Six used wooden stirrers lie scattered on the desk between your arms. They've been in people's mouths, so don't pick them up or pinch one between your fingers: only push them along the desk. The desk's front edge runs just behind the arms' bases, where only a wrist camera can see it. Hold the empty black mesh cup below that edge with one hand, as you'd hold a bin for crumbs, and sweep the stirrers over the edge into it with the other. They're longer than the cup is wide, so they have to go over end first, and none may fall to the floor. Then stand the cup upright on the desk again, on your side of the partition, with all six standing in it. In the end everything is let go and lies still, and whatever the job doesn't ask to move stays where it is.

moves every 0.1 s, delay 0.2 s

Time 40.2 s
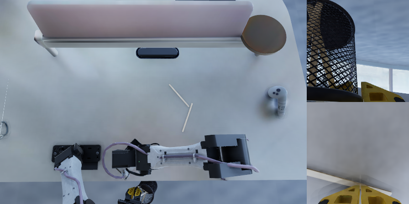C575 R484710259485597516430478568000 L481732216522569569402513518007

R523511455492525493500
R520511454492524494500
R517510454492524494500
R515510457492521495500
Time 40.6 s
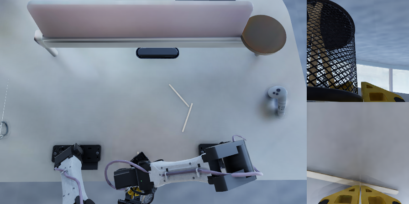C575 R490710246492598516444482581000 L481732216522569569402513518007

R513509460493520495500
R512509468494515495500
R510509475495512496500
R509509484496508496500
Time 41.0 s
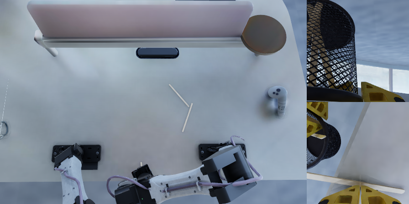C575 R493710234495599513461486591000 L481732216522569569402513518007

R508509489496505496500
R507509491497502495500
R508509492497501495500
R507509492497500495500
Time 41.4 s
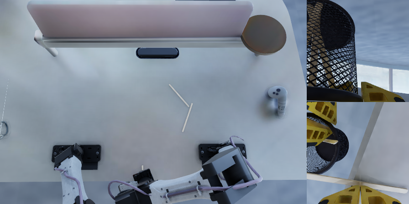C575 R493710232495599512467487594000 L481732216522569569402513518007

R508509492497500495500
R508509492497499495500
R507509492497499495500
R494489494495500502500
R481469496493500509500
R485460507491499507500
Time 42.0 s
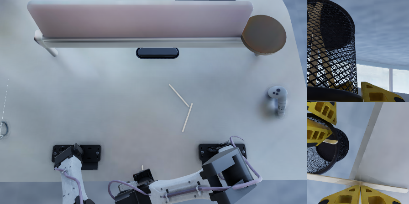C575 R493710232496599511468488594000 L481732216522569569402513518007

R491451521490499504500
R500456543493496505500
R506467555496493506500
R520478570499489505500
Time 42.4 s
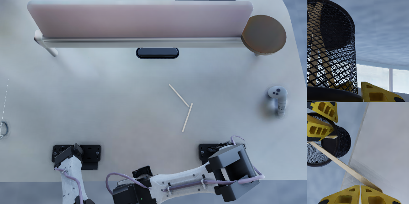C575 R493702238496600503470496595000 L481732216522569569402513518007

R531487580501486502500
R534489586502484501500
R533488586503482502500
R534490585503480502500
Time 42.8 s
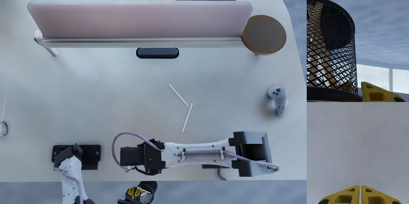C575 R498698260495600501468497595000 L481732216522569569402513518007

R535492584503479502500
R536497583503478501500
R534500582503478501500
R530506581503478501500
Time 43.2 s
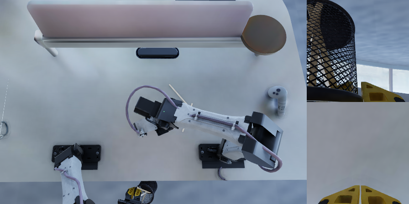C575 R508697291493600502460496592000 L481732216522569569402513518007

R526509582503479501500
R522509571503480502500
R517507563504482503500
R510503545504485503500
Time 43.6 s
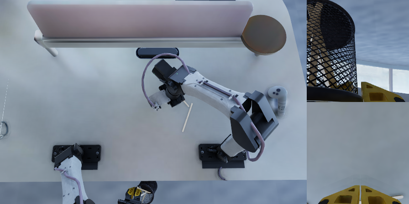C575 R520702318495600500450497586000 L481732216522569569402513518007

R505500533504488502500
R501507519503492502500
R498515512503495502500
R499519507501497501500
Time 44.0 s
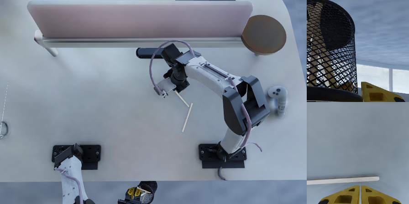C575 R524705331494600501440495580000 L481732216522569569402513518007

R504523500
R506520497
R506514497
R506514497
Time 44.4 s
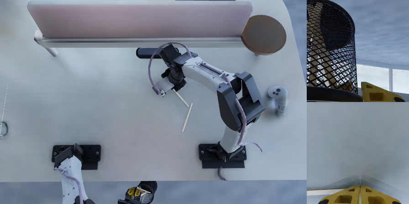C575 R522710334491600504438492578000 L481732216522569569402513518007

R507513496
R507513496
R507514496
R507513496
R507513496
R507513496
R507513496
R506512494498501498500
R505510493498502498500
R503510487498506499500
R502510483498510498500
R500510476497513498500
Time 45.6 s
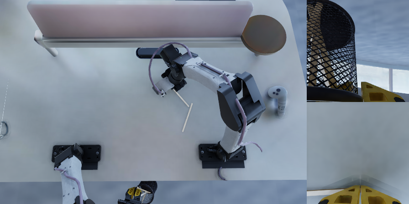C575 R522710334490599505439490579000 L481732216522569569402513518007

R497510469496514498500
R495510463495514498500
R495510460494514498500
R496510459493515498500
